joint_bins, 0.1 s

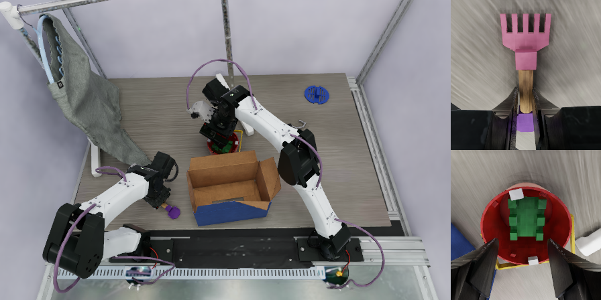R joints 41 136 133 -69 -10 -26, 372 38 102, 12 32 -94, 93 -36 0, 60. L joints -21 68 31 -47 -19 -75, 166 262 16, 21 27 -94, 81 -59 1, 14. Camera -175 17 950, 51 1 -86, -1 -100 -2

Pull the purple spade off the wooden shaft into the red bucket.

128 129 129 127 127 127 175 128 128 128 128 128 128 0
